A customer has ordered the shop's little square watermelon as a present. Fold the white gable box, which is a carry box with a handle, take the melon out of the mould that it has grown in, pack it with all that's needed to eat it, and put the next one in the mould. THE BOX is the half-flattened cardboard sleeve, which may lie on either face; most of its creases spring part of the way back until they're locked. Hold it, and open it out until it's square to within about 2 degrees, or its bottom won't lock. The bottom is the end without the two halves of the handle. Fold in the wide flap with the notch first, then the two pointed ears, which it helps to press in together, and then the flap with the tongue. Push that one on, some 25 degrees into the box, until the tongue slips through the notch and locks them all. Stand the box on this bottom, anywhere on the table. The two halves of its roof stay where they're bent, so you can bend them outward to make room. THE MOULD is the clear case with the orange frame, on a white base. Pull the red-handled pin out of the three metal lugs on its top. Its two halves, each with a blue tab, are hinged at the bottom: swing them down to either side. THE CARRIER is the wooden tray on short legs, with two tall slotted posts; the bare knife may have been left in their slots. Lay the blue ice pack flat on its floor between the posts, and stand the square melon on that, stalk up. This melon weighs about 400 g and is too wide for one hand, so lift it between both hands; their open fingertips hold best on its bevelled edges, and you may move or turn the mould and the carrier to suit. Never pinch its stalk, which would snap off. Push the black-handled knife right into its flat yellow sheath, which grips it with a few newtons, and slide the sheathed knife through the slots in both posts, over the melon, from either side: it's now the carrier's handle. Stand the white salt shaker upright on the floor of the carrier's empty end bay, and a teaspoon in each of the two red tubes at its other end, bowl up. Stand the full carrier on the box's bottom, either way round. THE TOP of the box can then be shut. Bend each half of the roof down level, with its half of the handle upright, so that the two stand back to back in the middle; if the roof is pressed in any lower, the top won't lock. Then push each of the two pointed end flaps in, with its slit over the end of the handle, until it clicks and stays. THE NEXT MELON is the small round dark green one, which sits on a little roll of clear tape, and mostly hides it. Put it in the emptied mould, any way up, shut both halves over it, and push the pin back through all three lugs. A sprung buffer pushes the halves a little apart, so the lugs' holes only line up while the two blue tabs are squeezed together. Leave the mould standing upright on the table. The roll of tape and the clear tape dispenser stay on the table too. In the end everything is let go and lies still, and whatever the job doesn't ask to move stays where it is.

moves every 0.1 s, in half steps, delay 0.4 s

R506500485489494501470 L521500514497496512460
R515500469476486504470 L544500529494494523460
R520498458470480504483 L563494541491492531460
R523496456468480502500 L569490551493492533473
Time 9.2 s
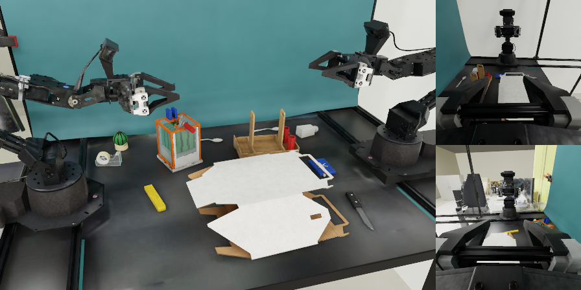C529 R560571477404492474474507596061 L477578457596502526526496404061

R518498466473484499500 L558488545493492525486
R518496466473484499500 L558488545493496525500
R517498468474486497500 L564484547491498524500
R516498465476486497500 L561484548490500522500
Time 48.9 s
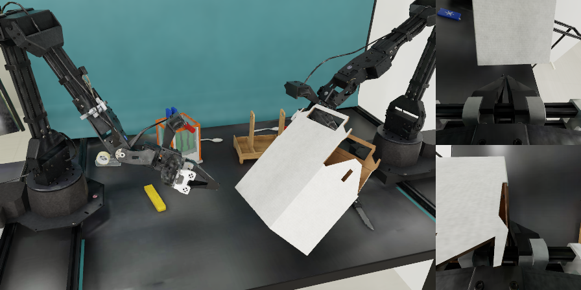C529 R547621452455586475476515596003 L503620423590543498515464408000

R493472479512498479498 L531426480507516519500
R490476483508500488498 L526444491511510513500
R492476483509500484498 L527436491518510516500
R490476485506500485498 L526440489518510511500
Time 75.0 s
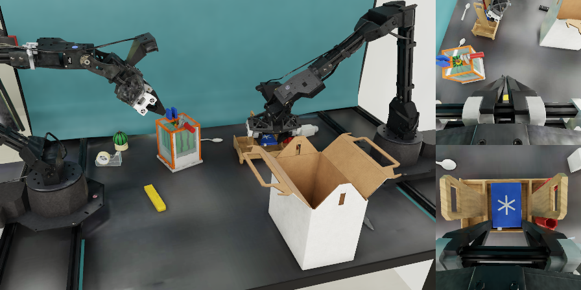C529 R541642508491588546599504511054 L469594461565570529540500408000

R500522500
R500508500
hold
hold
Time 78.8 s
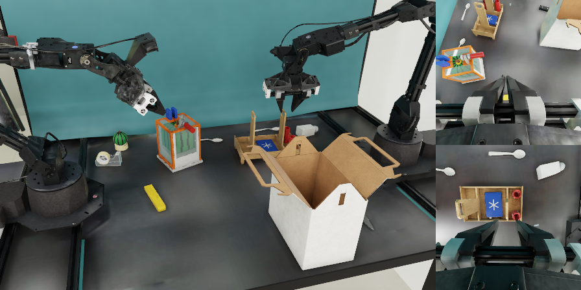C529 R553616513494595530599502513029 L469594461565570529540500408000

hold
hold
hold
hold
R501518504
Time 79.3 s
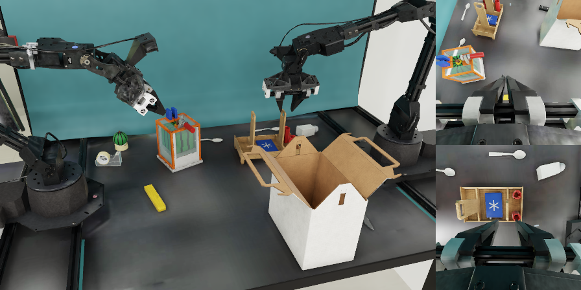C529 R553616513494595530599502513029 L469594461565570529540500408000

R499536510
R504534509
R507536510
R509536511
R509534511
R510528509
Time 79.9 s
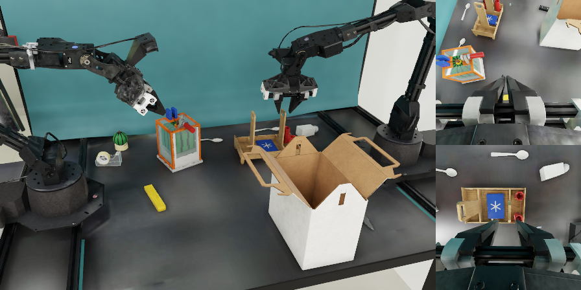C529 R552619514493595530599503514029 L469594461565570529540500408000

R509524507499502496500
R509524505
R509522505
R509524505
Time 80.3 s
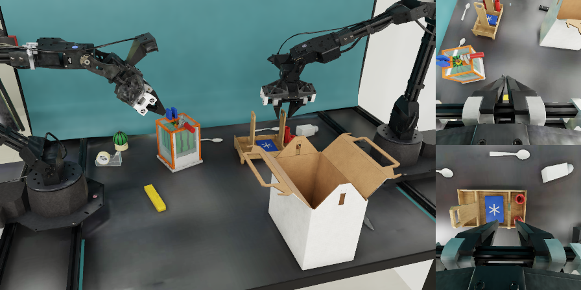C529 R552624515492595530599503514029 L469594461565570529540500408000

R511524505
R509520507
R510514503
R510510503
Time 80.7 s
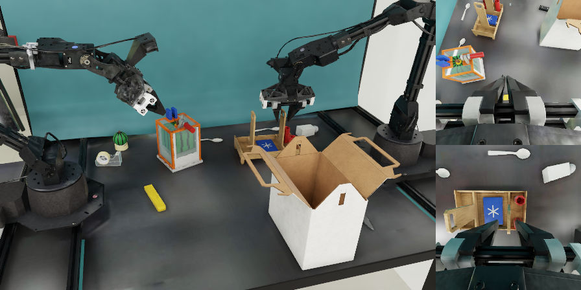C529 R551627516493595530599502514029 L469594461565570529540500408000

R510508501
R512508501
R510506501
R506504500
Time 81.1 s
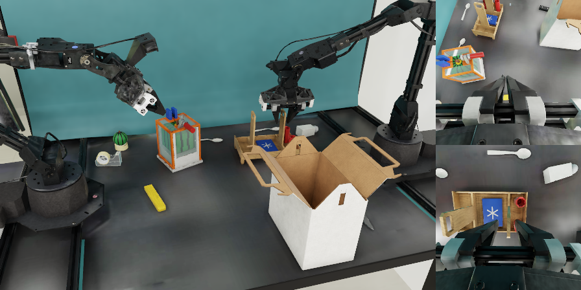C529 R551628517493595530599502514029 L469594461565570529540500408000

R506502500
hold
hold
hold
